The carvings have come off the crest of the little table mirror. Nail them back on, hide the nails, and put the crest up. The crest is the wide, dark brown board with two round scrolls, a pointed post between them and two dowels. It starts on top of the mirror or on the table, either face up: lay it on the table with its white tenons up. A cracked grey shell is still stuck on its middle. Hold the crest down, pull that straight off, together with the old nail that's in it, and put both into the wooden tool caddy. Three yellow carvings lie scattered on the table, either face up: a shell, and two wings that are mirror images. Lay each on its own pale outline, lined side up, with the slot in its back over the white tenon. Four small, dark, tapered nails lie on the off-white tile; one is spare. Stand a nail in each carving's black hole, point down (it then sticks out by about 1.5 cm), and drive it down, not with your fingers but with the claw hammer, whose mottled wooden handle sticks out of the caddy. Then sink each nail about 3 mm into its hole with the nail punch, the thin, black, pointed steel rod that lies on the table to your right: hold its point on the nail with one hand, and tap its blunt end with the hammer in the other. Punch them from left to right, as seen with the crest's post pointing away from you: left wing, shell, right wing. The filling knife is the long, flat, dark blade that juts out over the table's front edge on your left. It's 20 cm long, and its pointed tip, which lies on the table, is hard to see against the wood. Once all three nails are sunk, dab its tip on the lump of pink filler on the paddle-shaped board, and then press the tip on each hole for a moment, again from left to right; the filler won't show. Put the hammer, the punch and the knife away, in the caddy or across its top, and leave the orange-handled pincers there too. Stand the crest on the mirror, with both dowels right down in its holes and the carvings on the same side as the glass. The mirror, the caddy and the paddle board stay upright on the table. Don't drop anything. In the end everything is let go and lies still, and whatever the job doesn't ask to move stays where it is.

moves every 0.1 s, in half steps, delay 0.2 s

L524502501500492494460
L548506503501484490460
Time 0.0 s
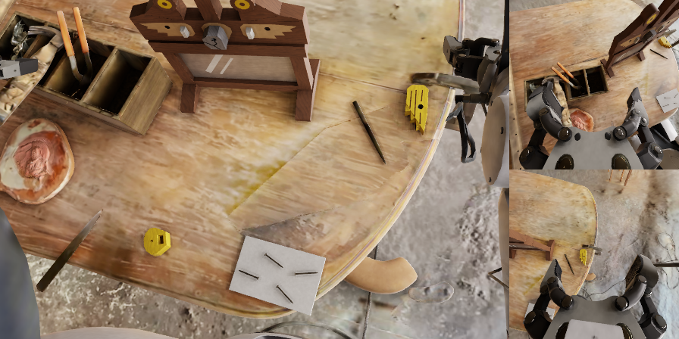C566 R544640338509560580599502487121e541652226 L374636359551559563579498438121e339638251

L566508500501484488460e513520483
L564510498501486486460e511516483
L562512498501486490463
L564512498503484490477
L566506498507486492491
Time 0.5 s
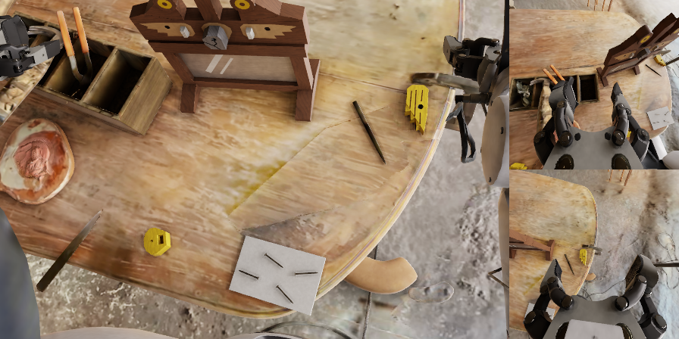C566 R544640338509560580599502487121e541652226 L386638360546553572587489452049e343643249

L566508498507486492500
L566510498508486494500
L566508498510488495500
L566506498514490495500
L566506498514490495500
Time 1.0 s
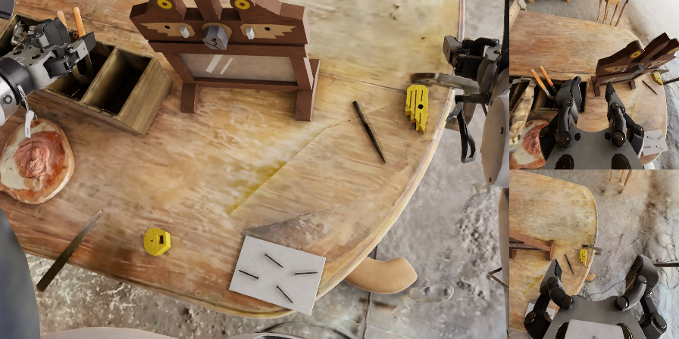C566 R544640338509560580599502487121e541652226 L400640361538545581592487464041e350649246

L568510498516490497500
L568508498518490497500
L568508498518492499500
L568510498520492499500
L566510500522492499500
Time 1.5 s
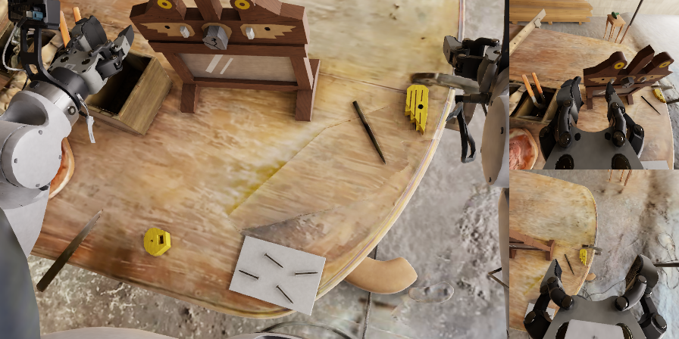C566 R544640338509560580599502487121e541652226 L415640362529531590596490472041e359655244

L566514498522494499500
L566512498526494498500
L566512498526494500500
L542514497514498499500
L536510500514500499500
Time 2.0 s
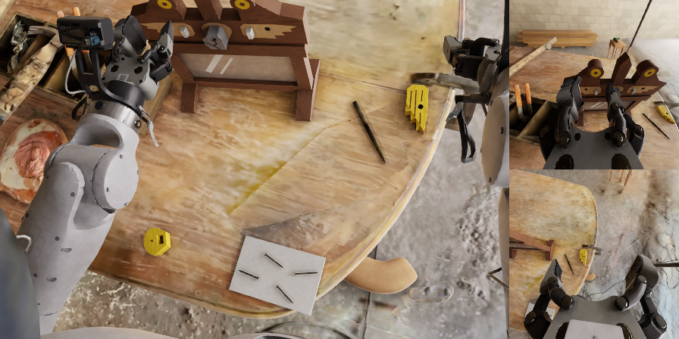C566 R544640338509560580599502487121e541652226 L430641362522509597598495479041e369659241

L536504502520496499500
L542512499516498499500
L526508500508500500500
L518504501508498502500
L518500501512498501500
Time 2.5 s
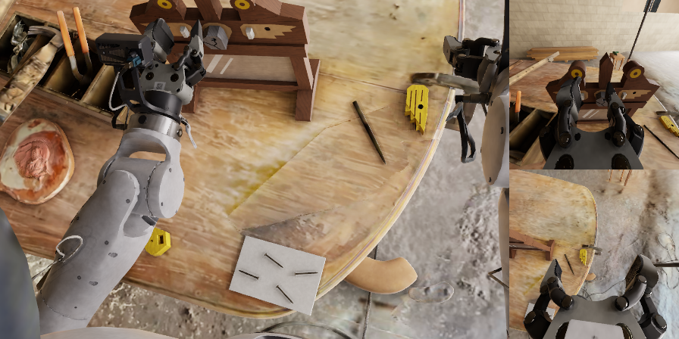C566 R544640338509560580599502487121e541652226 L439643362520494598598498480041e377661240

L522504499510500499500
L516504501508498500500
L516504501506498500500
L516504501506498500500
L516502499508500500500
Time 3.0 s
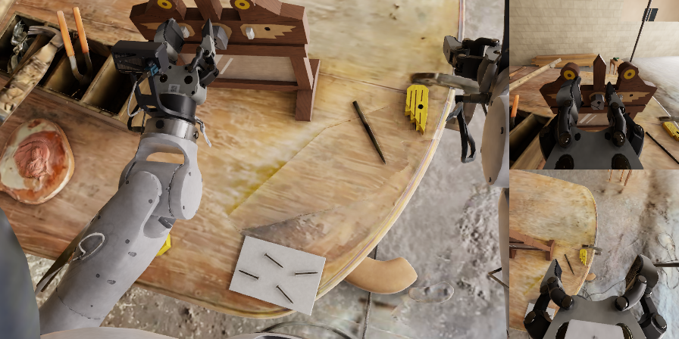C566 R544640338509560580599502487121e541652226 L443643362518485597598500482041e380661241

L514502499506500500500
L508502500
hold
hold
hold
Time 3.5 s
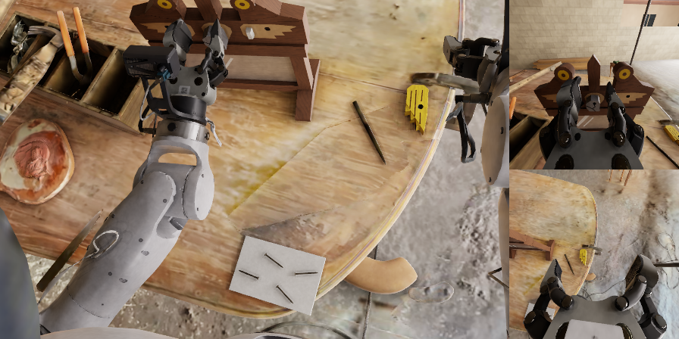C566 R544640338509560580599502487121e541652226 L445644362518482597598500482041e383662242

L505498518
L506496532
L504494530
L501494524
L503498522
L503498520
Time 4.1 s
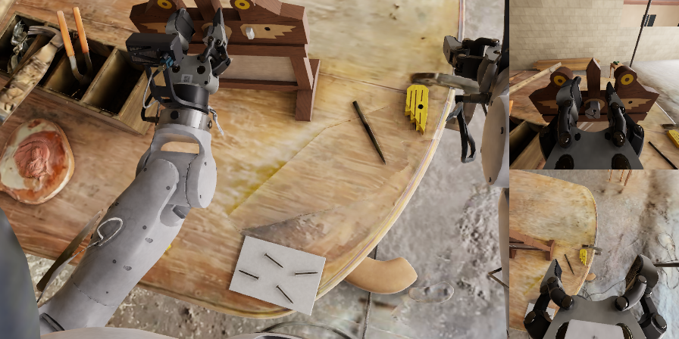C566 R544640338509560580599502487121e541652226 L446643367518481597598500482041e384661245

L501498518
L501496516
L501498512
L501500510
L501500512
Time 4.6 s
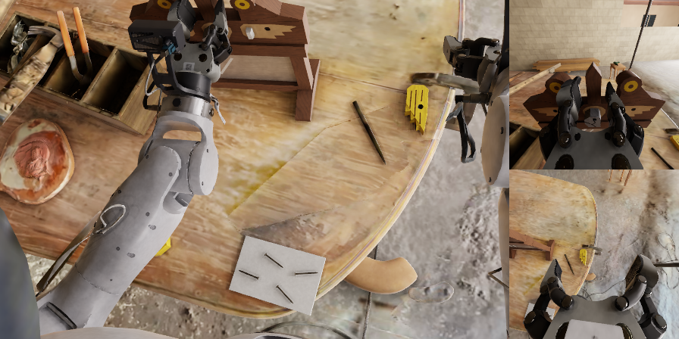C566 R544640338509560580599502487121e541652226 L447642371518481597598500482041e386661248

L501498512
L500498506
hold
L498502502500500500460
L498502502500500500460
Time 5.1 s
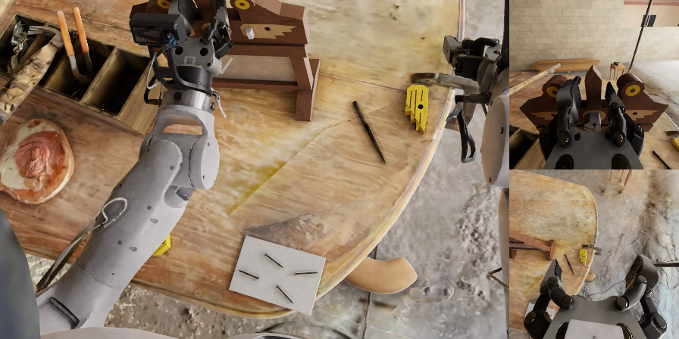C566 R544640338509560580599502487121e541652226 L448642373518481597598500482041e387660250

L500502502500500500472
L500502500500500500472
L500502500500500500472
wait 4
L500492500
L500482500
L500474500
L500466500
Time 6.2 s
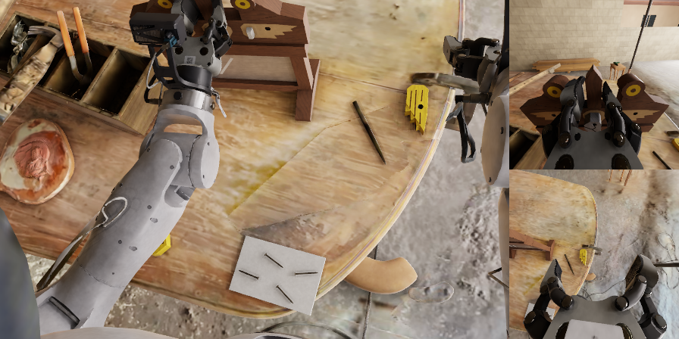C566 R544640338509560580599502487121e541652226 L448642373518482597598500482028e387660250

L500458498
L500456498
L500436498
L500416498
L518418505498504498490
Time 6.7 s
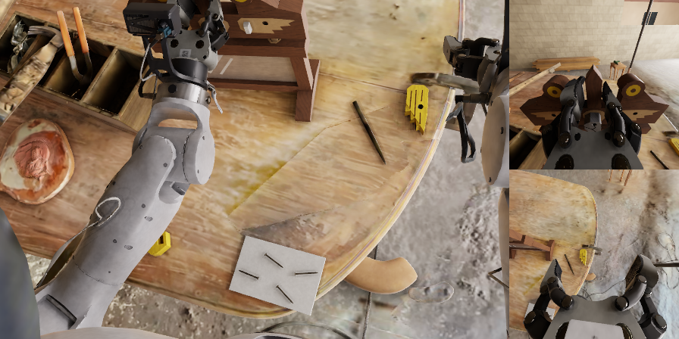C566 R544640338509560580599502487121e541652226 L447637373518485597598500482028e387660253

L539440512486508499490
L548446501478512499490
L547442487476512499490
L538444470474512502490
L531454456472514504490
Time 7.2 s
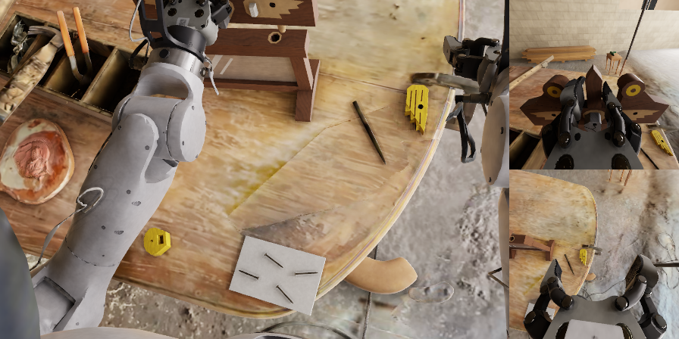C566 R544640338509560580599502487121e541652226 L455626374524503597597497476028e390657261

L523466450470512504490
L519478449470512506490
L517494449470512508490
L515504451470510508490
L513514455473508510490
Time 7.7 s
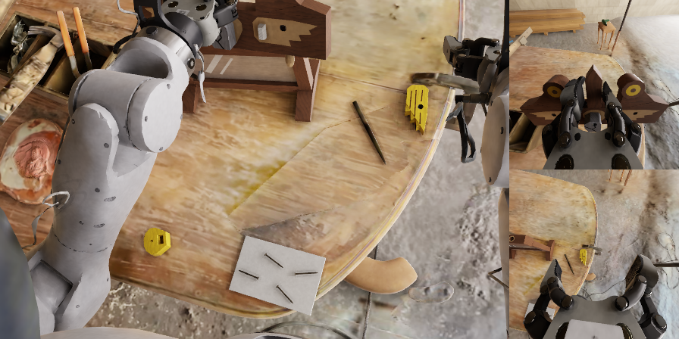C566 R544640338509560580599502487121e541652226 L460625364532532589594495468028e393654268

L511518457475508510490
L508524461477508509490
L506530466478506507490
L504536470480504507490
L495542476481504515490e373388610
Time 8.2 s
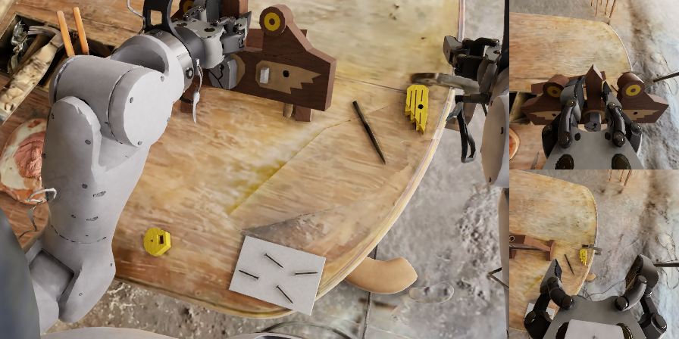C566 R544640338509560580599502487121e541652226 L464634351535559572592491462028e392648275

L483538491489502519490
L497542484489502511490
L499548482487502509490
L497550484487502509490
L495550486489500509490
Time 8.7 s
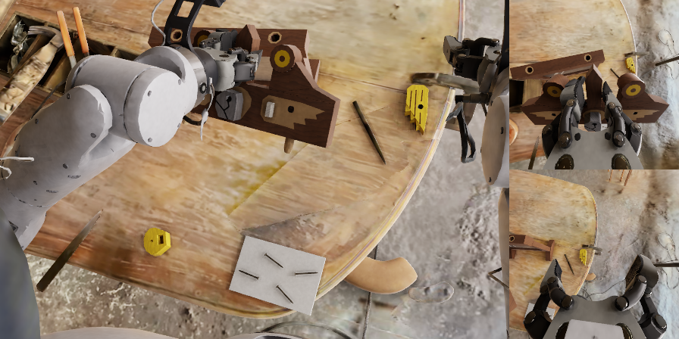C566 R544640338509560580599502487121e541652226 L463647345530574560592494461028e376635288

L495552486488500507490
L497552486488500507490
L497554486488500507490
L499554484488500507490
L499554484488500507490
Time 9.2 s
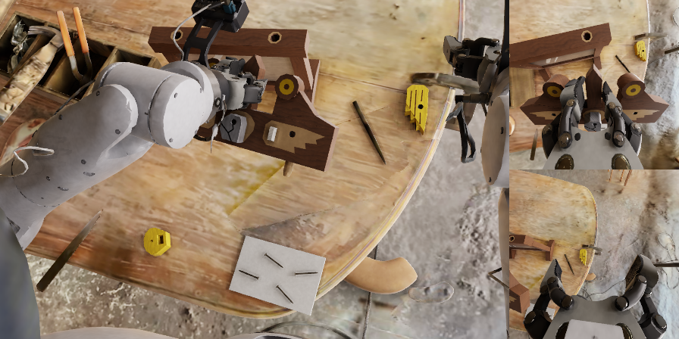C566 R544640338509560580599502487121e541652226 L462661342525582551592496462028e375635288

L501554484488502507490e500498502
L501554484488502507490e498496502
L495550490490500507490
L495550490490500507490
L499554484488500507490
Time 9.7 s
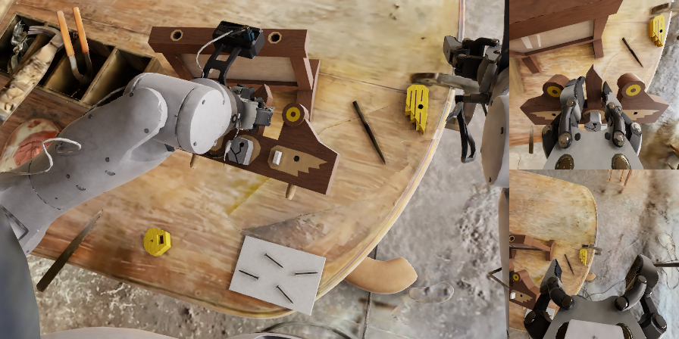C566 R544640338509560580599502487121e541652226 L461674338520589542592497462028e376637287

L501556484486500507490
L501554484488500505490
L499554486488500505490e506498504
L499554484488502507490e508496505
L495552490489502509490
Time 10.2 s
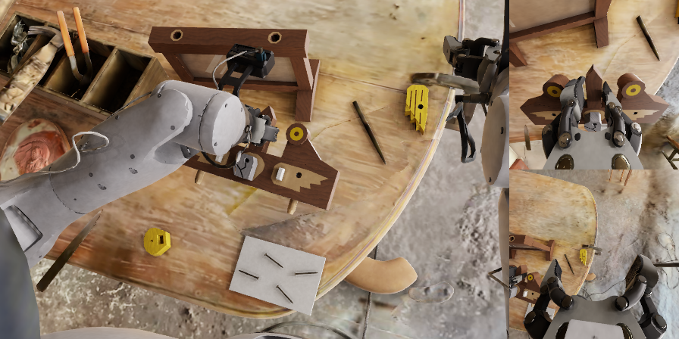C566 R544640338509560580599502487121e541652226 L461690334515594530593498462028e379639285

L502528494494500504490
L502526492494500502490
L502530492494500502490
L499534490492500504490e508496505
L504516494e505490510
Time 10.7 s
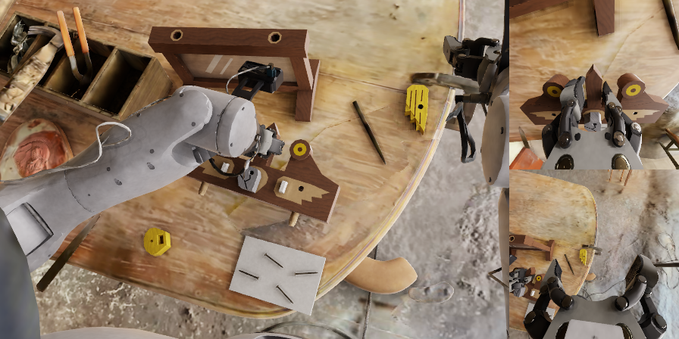C566 R544640338509560580599502487121e541652226 L459700332510597523593500462028e381640286

L502510500498502502490
L502512500
L502514496498500502490
L502512494
L502510494496500502490e503490510
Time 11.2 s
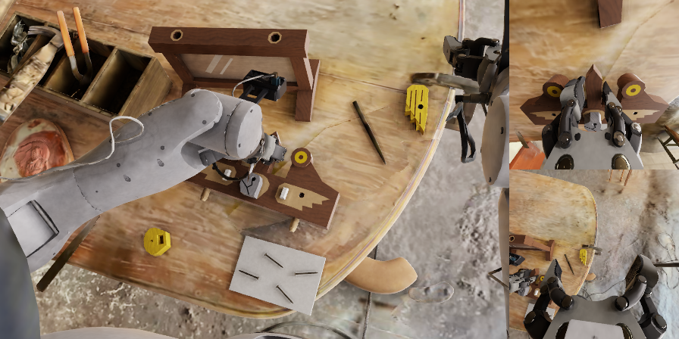C566 R544640338509560580599502487121e541652226 L459705331507598519593500462028e383639286

L502512496e503490510
L500510502498500502490
L500506502
L504500500
L504496500
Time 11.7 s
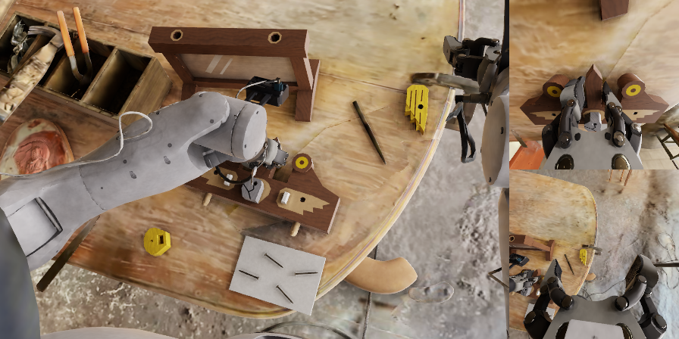C566 R544640338509560580599502487121e541652226 L459708330506598516593501463028e383639287

L504496500
L504496500
L504496500
L502496500
hold
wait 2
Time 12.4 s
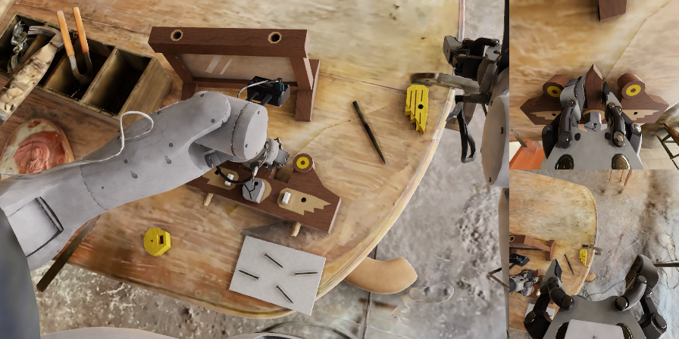C566 R544640338509560580599502487121e541652226 L459708330506598516593500462028e384639287

hold
L500506500
L498512502
L498510500
L500512498
L502512500
L502510498
L500504498
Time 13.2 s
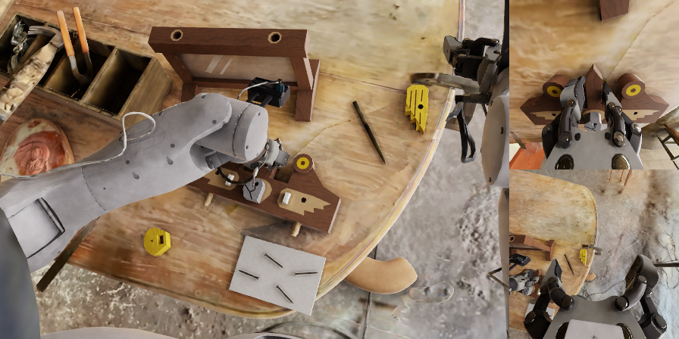C566 R544640338509560580599502487121e541652226 L459710330506598517593501462028e384639287

hold
hold
hold
R483514491500492500460 L502502500502500500514
R467528484500486500460 L500500500502500500511
R461538478498484498460 L500500500500500500509
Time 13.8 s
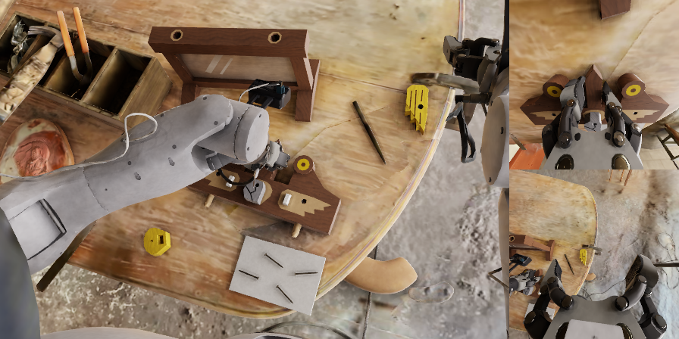C566 R543640337507559580599502490110e541653225 L459711330506598517593501462029e384639286

R459538478498482498460e521502457
R459538478498482500460e527498456 L498476502510500497500
R464540476498484498460 L500446500520500493500
R460540476498484498460 L500432500521502491500
R456540477498482498467 L500432498521502491500
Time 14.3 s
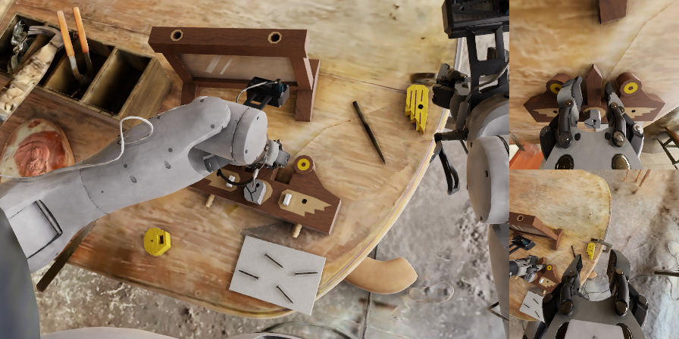C566 R533649332495560580600502505034e543654216 L460705330509597524593501463038e381639286

R457540479498482498483e514498465 L498454492514518493523
R459540478498482498500e516496467 L495474486506534494523
R460540476498482498500 L489486487502538496515
R458538477498482500500 L491486487502536496500
R458538477498482500500 L493488486504536496500
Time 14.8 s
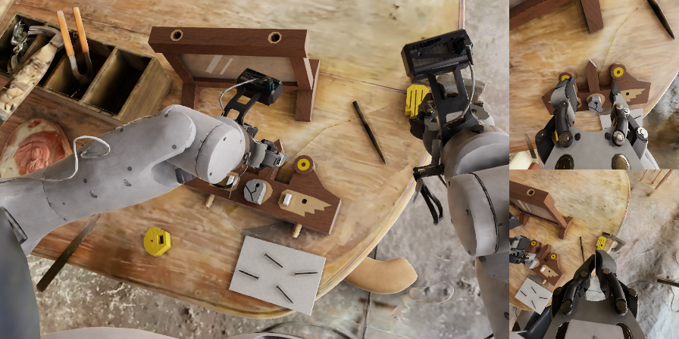C566 R522658327483561578598501521000e545655209 L459694328521593530583499445060e371636286

R459538478498482498500 L491490487504538496500
R457540479498482498500 L489492485502538496500e462476502
R456538477498482500500 L489492487502536496500e466474504
R458540477498484500500 L489492489504536496500
R458540477498484500500 L491494487502538496500
